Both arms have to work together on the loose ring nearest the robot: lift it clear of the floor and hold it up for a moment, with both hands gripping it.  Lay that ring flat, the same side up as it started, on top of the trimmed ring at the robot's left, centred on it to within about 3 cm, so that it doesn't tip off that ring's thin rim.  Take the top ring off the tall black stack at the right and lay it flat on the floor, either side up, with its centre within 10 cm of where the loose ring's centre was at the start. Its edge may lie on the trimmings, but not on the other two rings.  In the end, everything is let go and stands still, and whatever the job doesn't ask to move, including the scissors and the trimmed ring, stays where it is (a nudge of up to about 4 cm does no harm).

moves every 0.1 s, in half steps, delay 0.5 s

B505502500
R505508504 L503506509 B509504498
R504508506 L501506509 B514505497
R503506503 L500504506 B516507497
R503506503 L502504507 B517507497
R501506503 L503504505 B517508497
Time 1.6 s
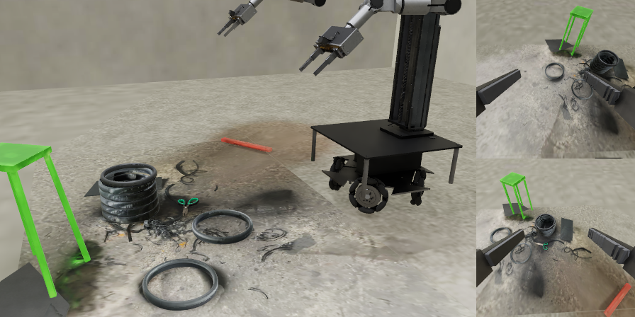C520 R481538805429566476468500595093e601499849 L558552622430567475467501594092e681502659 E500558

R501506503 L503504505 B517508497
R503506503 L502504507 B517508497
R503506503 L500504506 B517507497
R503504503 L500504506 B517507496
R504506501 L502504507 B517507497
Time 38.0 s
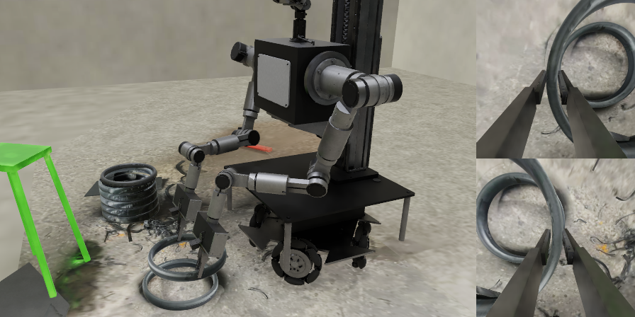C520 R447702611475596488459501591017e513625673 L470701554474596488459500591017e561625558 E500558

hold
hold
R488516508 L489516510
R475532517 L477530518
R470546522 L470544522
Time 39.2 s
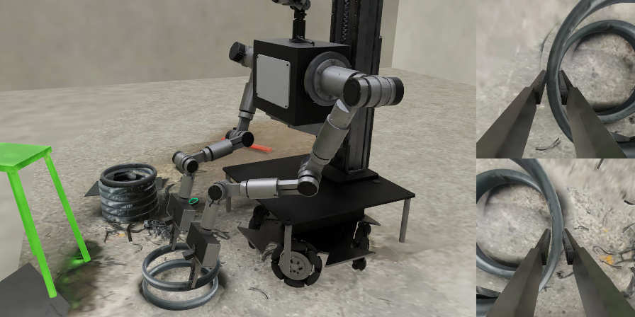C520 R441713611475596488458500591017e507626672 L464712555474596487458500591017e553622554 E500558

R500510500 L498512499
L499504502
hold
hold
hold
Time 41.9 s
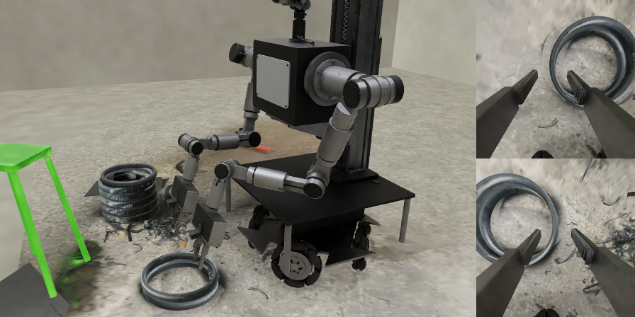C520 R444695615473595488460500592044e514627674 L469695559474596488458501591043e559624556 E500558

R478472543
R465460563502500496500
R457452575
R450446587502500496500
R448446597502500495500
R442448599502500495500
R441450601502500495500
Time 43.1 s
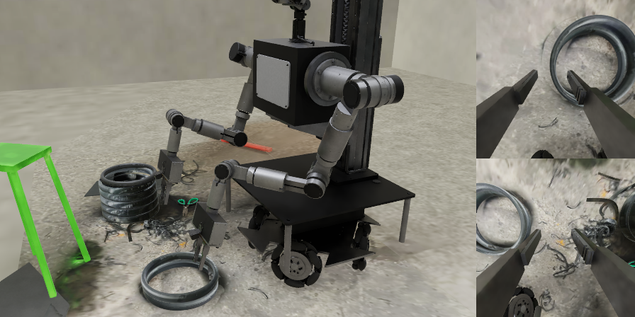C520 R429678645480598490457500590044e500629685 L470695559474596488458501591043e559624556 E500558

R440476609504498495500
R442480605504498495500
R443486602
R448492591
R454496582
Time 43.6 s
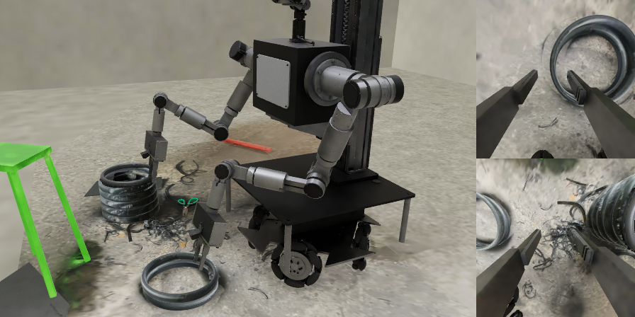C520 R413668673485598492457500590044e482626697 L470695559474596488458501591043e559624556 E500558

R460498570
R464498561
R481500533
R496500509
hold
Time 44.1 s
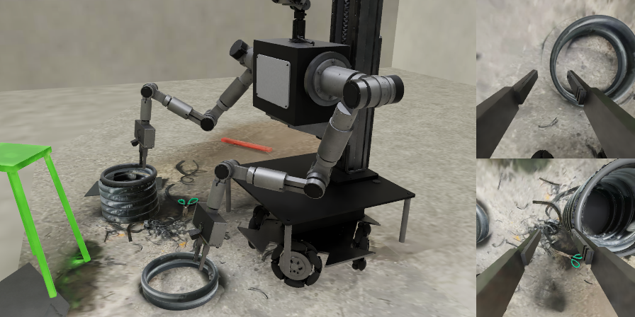C520 R399664699488599494455500589044e470619711 L470695559474596488458501591043e559624556 E500558

hold
hold
R494528495501500498500
R487554490
R485568489499502497500
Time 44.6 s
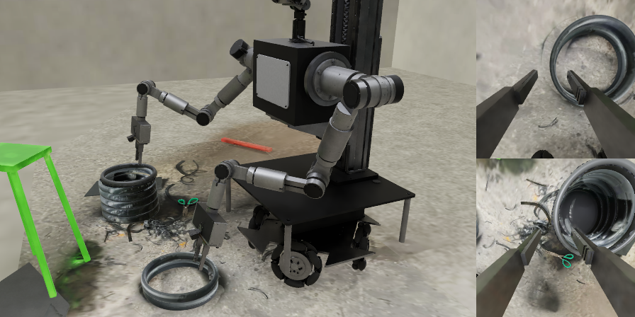C520 R394664710487599495456499590044e466616716 L470695559474596488458501591043e559624556 E500558

R486574492
R490568493
R494558495
R495544496
R496534498
R496528498
R498524499
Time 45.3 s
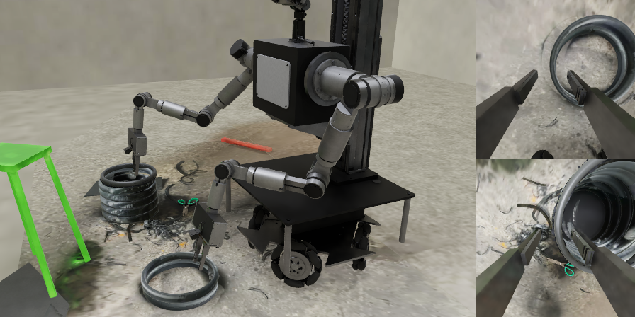C520 R390678707488599494457500590044e466616714 L470695559474596488458501591043e559624556 E500558

R498514499
R500504500
hold
hold
hold
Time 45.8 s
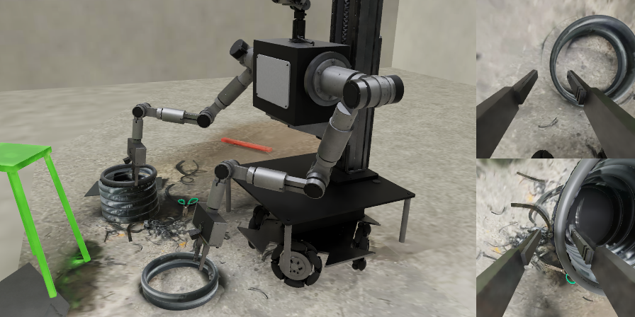C520 R388688707488599494457500590044e467617713 L470695559474596488458501591043e559624556 E500558

R500500500500500500460
R500502500500500500460
R500502500500500500467
R501500498500500500480
R500500500500500500485
R500500500500500500485
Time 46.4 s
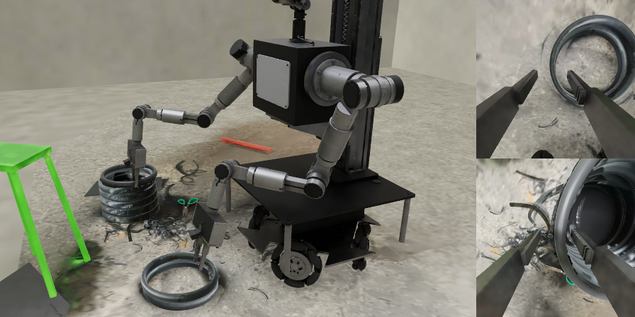C520 R388690706488599494457501590038e467617713 L470695559474596488458501591043e559624556 E500558

R501500498500500500485
R500488500
R500476500
R500458500
R500444500
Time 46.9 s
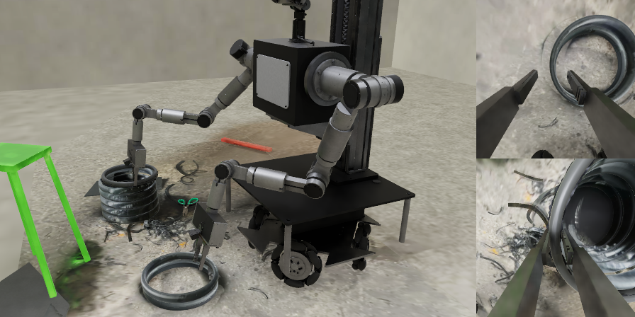C520 R388690707488599495457500591016e467617713 L470695559474596488458501591043e559624556 E500558

R503436499
R505432498
R518444495
R528456491
R520478494
R505494498
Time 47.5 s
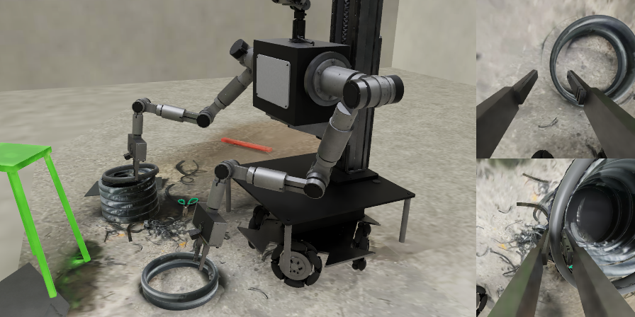C520 R390681705490599494457501590016e466617713 L470695559474596488458501591043e559624556 E500558

hold
hold
hold
R520500489500504500490
R540502479500510500490
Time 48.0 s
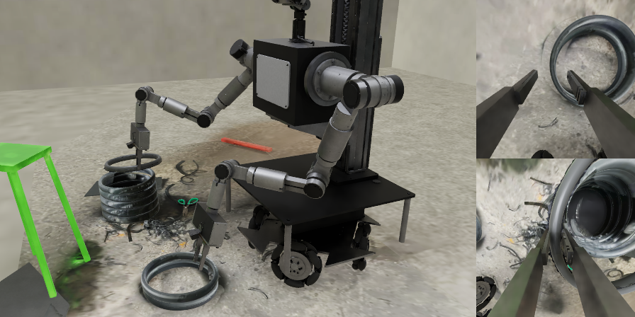C520 R395669704490599494457501590016e467617713 L470695559474596488458501591043e559624556 E500558

R564502470500518500490
R581502462500522500490
R593504454500526500490
R602504449500526500490
R604502448500526500490
R604502450500526500490
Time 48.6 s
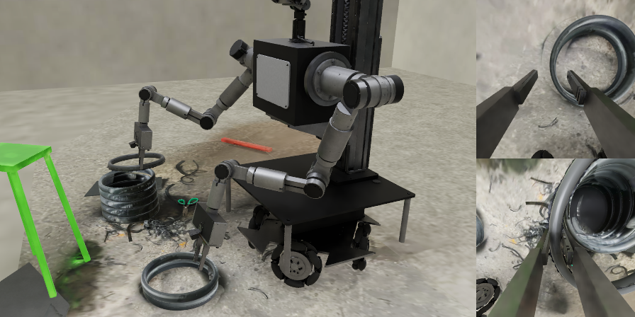C520 R399668702488599495462500593016e472620712 L470695559474596488458501591043e559624556 E500558

R604506448500528500490
R604508448500528500490
R604518450500526500490
R603528452500526500490
R596548453501528498490
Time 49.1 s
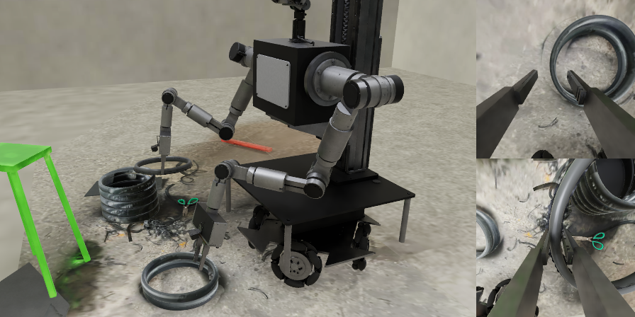C520 R425669690487599498487500599016e492628704 L470695559474596488458501591043e559624556 E500558

R588564456501528498490
R568584467500526500490
R552600477500526500490
R538606484500518500490
R532608488501506498490
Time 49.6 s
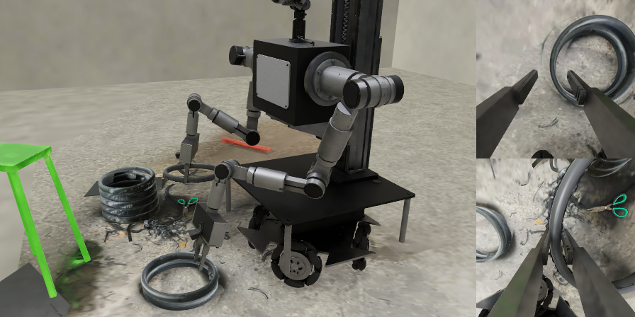C520 R451674676486599502513500599016e518630694 L470695559474596488458501591043e559624556 E500558

R521598492
R513590495
R508578497
R504566500
R502552501
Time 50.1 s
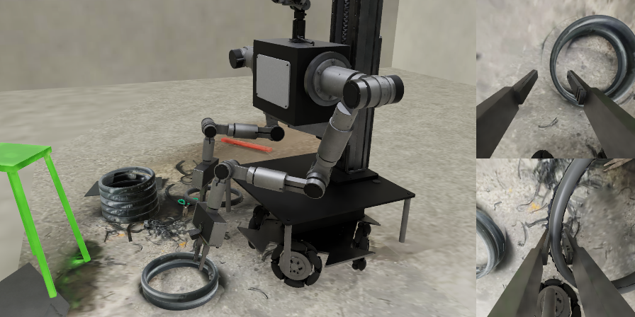C520 R465698669487599504534500594016e540625691 L470695559474596488458501591043e559624556 E500558

R500542500
R500534500
R500528500
R500528500
R500528500
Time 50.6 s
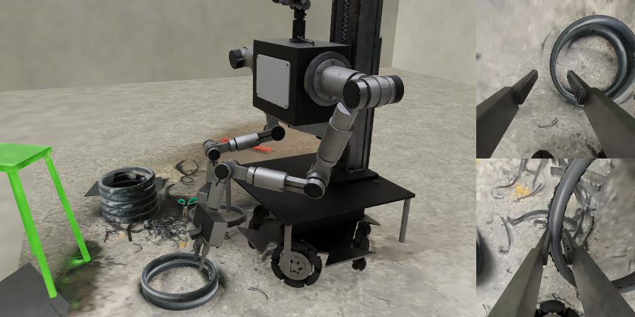C520 R469719667488599504534500594016e540626693 L470695559474596488458501591043e559624556 E500558

R499528502
R499528502
R499516502
R500506500
hold
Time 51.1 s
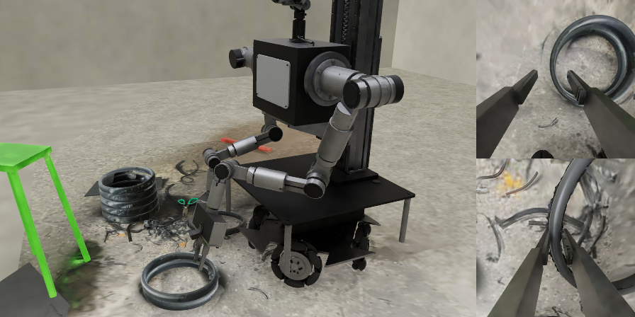C520 R468727667487599504534500594016e538626693 L470695559474596488458501591043e559624556 E500558

hold
hold
R500500500500500500529
R500500500500500500529
R500500500500500500523
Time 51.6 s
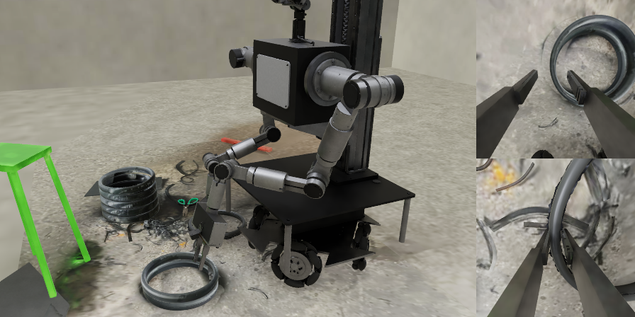C520 R468731667487599504534500594016e536627693 L470695559474596488458501591043e559624556 E500558

R500502500500500500510
hold
hold
hold
R504482500
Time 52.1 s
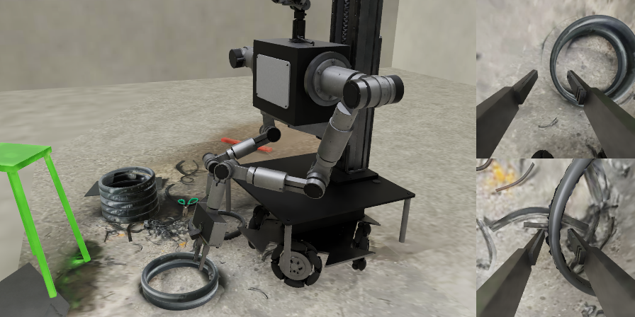C520 R468732667487599504534500594038e536627693 L470695559474596488458501591043e559624556 E500558

R505464498
R506444496
R511432496
R513418495
R515408496
R513414495
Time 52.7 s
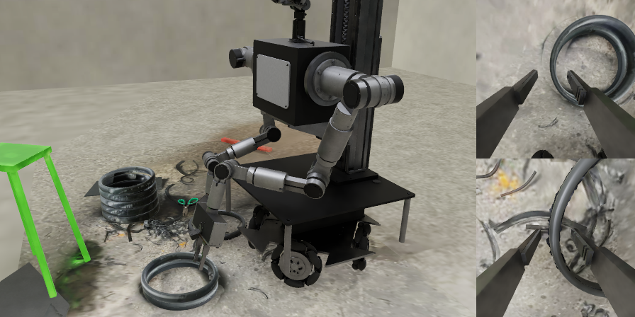C520 R467729668486599505534500594043e537627693 L470695559474596488458501591043e559624556 E500558

R511422496
R511432496
R511442496
R505470498
R501494498
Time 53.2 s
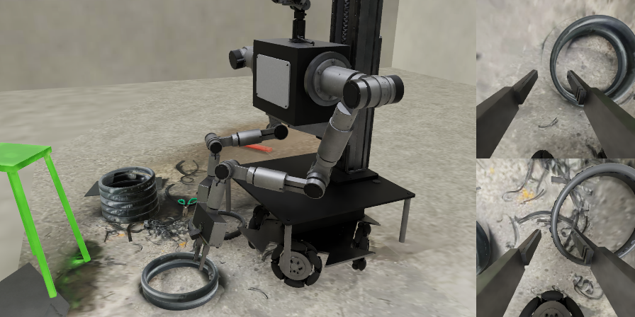C520 R469708667486599505534500594043e544624692 L470695559474596488458501591043e559624556 E500558

hold
hold
hold
hold
hold
